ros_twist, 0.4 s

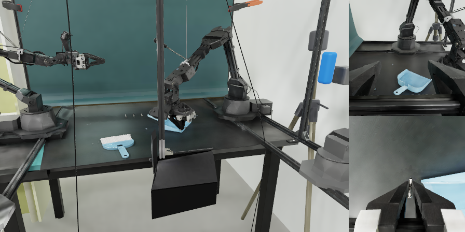R -161 -129 38, 17 -26 -95, 82 57 -1, 3. L 0 179 308, 1 -100 0, -100 -1 3, 65. Camera -1128 133 425, 92 -22 -32, -23 -97 0

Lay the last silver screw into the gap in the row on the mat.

right_twist: {linear: {x: 0.015, y: 0.004, z: 0.063}, angular: {x: -0.01, y: -0.01, z: 0.12}}
right_gripper: {position: 0.002}
left_twist: {linear: {x: 0.000, y: 0.000, z: 0.000}, angular: {x: 0.00, y: 0.00, z: 0.00}}
left_gripper: {position: 0.065}
